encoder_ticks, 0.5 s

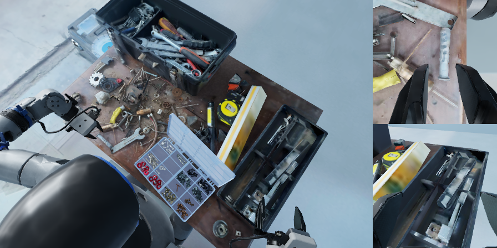R joints 5 -20 -56 -35 15 53 71, 228 -277 143, 89 36 -27, 36 -93 -4, 82. L joints 75 81 49 -6 -23 -31 -69, 88 277 50, -1 -49 -87, -100 0 1, 27. Camera 116 -68 680, 26 19 -95, 60 -80 0
2100,1816,1406,1654,2217,2649,2859,82,2904,2964,2602,1982,1783,1700,1262,27

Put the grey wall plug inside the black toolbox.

2100,1816,1406,1654,2217,2649,2859,82,2903,2958,2588,1978,1800,1684,1271,25
